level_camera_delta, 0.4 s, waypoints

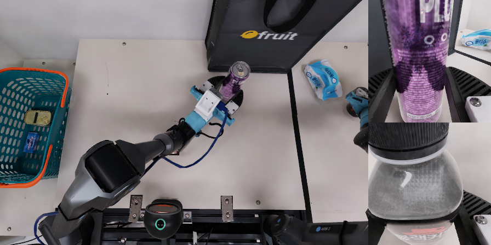R 598 632 249, 57 50 66, 75 2 -66, 64. L 154 638 293, 69 10 72, 72 -1 -69, 57. Camera 860, 1 96 26, 100 -1 0

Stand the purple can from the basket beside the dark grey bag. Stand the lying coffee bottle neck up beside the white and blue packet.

R504509504502500496459 L509507493506504497459
